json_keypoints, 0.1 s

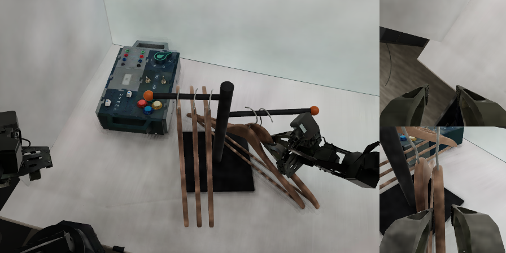R 369 -148 141, 53 67 -51, 78 -62 -1, 21. L 153 440 184, 5 30 -95, 50 -83 -24, 39. Camera -88 5 835, 56 8 -82, 14 -99 0
{"right": {"points": [305.1, -228.4, 202.8, 352.8, -134.9, 141.1, 384.6, -160.1, 140.9]}, "left": {"points": [147.5, 404.3, 297.9, 168.1, 415.3, 176.5, 138.4, 464.8, 190.5]}}

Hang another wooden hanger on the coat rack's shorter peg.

{"right": {"points": [304.5, -225.1, 202.8, 351.8, -131.8, 140.8, 383.1, -155.9, 141.0]}, "left": {"points": [147.5, 404.3, 297.8, 168.2, 414.9, 176.3, 138.1, 465.1, 190.5]}}
